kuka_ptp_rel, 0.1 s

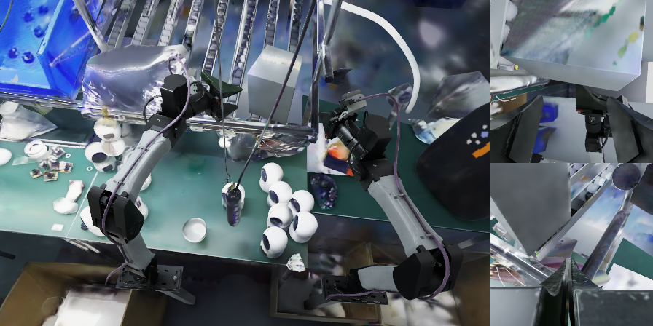R joints 15 80 73 7 -14 -3, 440 -189 361, 88 47 -2, 47 -88 4, 0. L joints -17 101 100 -8 28 -78, 461 82 392, 69 -71 -14, 0 -19 98, 72. Camera -134 26 983, 53 2 -85, 5 -100 1

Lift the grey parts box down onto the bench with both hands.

R: PTP_REL {A1 0.33, A2 1.33, A3 0.85, A4 1.50, A5 0.04, A6 -0.06}
L: PTP_REL {A1 0.04, A2 2.87, A3 5.08, A4 -2.63, A5 -0.39, A6 -1.48}
L: GRIP(70.6)
